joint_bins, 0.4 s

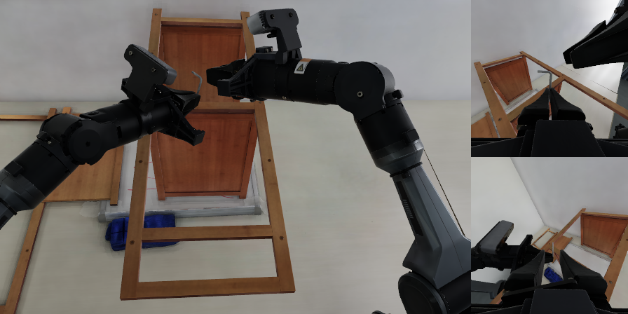R joints 24 84 -103 35 55 -13, 326 -36 472, 54 74 -41, 66 -67 -34, 27. L joints -37 82 -81 -23 27 19, 330 10 413, 66 -66 -35, -71 -71 -1, 3. Camera -122 1 860, 59 -10 -80, -6 -99 8

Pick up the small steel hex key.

145 132 129 99 115 155 50 128 128 128 128 128 128 0
